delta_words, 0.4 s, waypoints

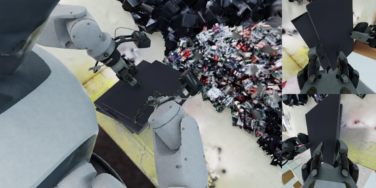R 64 825 358, -4 79 61, 63 49 -60, 38. L -22 825 429, 53 83 -19, 38 -42 -83, 41. Camera 987, 0 91 42, 100 0 0

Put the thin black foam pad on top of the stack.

R left 25 down 18 away 22 tipaway 1 ccw 2 tipleft 1 close 2 L left 24 down 22 away 10 tipnear 1 ccw 1 close 2
